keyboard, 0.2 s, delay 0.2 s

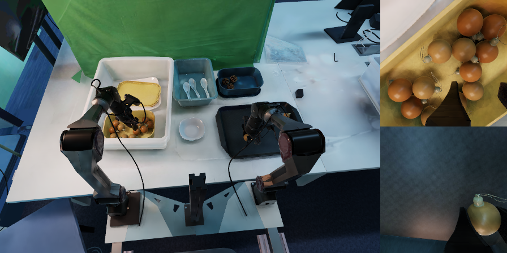R 268 844 438, 0 100 -2, 26 -2 -96, 36. L -277 804 485, 15 99 -1, 81 -13 -57, 51. Camera 893, 0 86 51, 100 1 0

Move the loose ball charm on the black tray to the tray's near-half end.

R> d58 r1 w4 x9
